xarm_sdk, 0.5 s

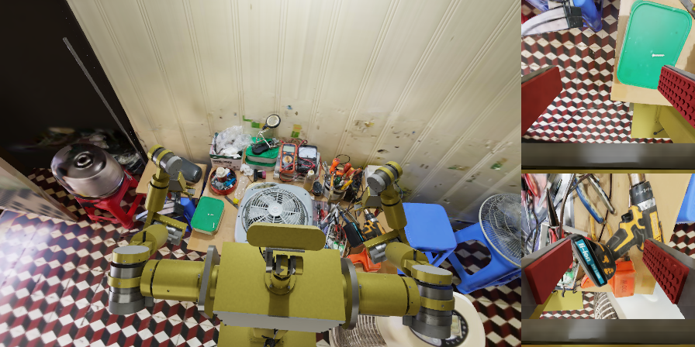R 406 -403 211, 1 -6 -100, 0 -100 6, 67. L 419 431 228, 4 0 -100, 1 -100 0, 83. Camera -167 38 1352, 55 3 -83, 7 -100 0
right.set_servo_cartesian([405.7, -402.8, 211.0, 176.4, -0.3, 0.2])
right.set_gripper_position(682)
left.set_servo_cartesian([419.4, 431.5, 227.6, 179.8, -2.2, 0.3])
left.set_gripper_position(850)

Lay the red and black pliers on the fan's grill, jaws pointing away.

right.set_servo_cartesian([420.5, -310.1, 177.8, 161.6, -6.3, 5.1])
right.set_gripper_position(331)
